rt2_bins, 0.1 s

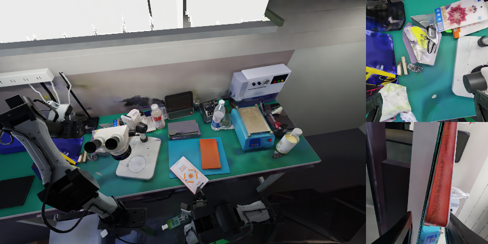R 105 -48 7, 99 4 -12, 11 20 97, 37. L 273 482 315, 49 2 -87, 1 -100 -2, 98. Camera -129 21 862, 62 0 -78, -3 -100 -2

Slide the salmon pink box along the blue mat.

0 130 128 128 128 128 127 162 128 128 128 128 128 128 0
